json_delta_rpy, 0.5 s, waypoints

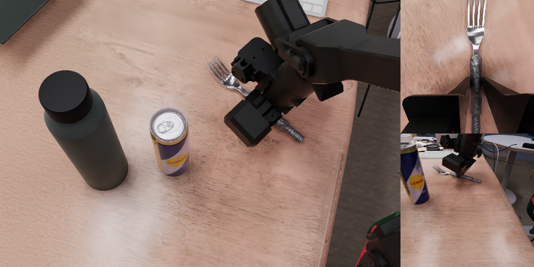R 286 -123 16, 29 -2 -96, -12 -99 -1, 16. Camera 153 224 701, 25 -33 -91, -80 -61 0

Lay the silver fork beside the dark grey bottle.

{"arm": {"position": {"x": -28.1, "y": 26.1, "z": 16.8}, "rotation": {"roll": 0.1, "pitch": 0.0, "yaw": 0.2}, "grip": 0.00}}
